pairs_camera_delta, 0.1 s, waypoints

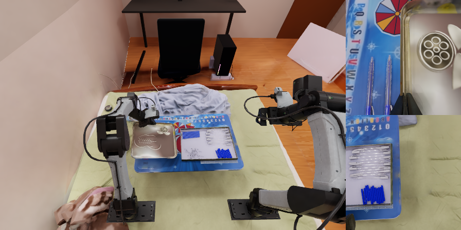R 404 20 620, 2 20 98, 100 1 -3, 98. L -114 48 893, 62 40 67, 9 82 -57, 2. Camera 804, -2 -65 -76

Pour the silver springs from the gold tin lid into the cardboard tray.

L: position x=+13 y=+53 z=+37 rotation rx=-3.7 ry=+9.0 rz=-5.3 grip=-2
